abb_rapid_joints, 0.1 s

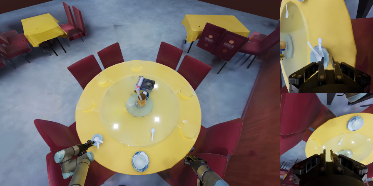R joints 45 -128 111 -95 -71 -41, 369 -303 407, 46 1 -89, -1 100 0, 19. L joints 120 -72 124 -155 -121 -23, 448 504 57, 42 -35 -84, -64 54 -55, 31. Camera 312 24 1224, 55 3 -83, 5 -100 0
T_ROB_R: MoveAbsJ [45.2,-127.6,111.5,-94.7,-70.8,-41.0], vmax, fine, tool0;
T_ROB_R: g_MoveTo 19.4;
T_ROB_L: MoveAbsJ [120.4,-72.1,124.3,-155.3,-121.5,-22.6], vmax, fine, tool0;
T_ROB_L: g_MoveTo 31.4;

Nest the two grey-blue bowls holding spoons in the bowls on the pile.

T_ROB_R: g_MoveTo 19.7;
T_ROB_L: MoveAbsJ [120.2,-71.6,124.4,-156.0,-121.4,-22.9], vmax, fine, tool0;
T_ROB_L: g_MoveTo 31.7;
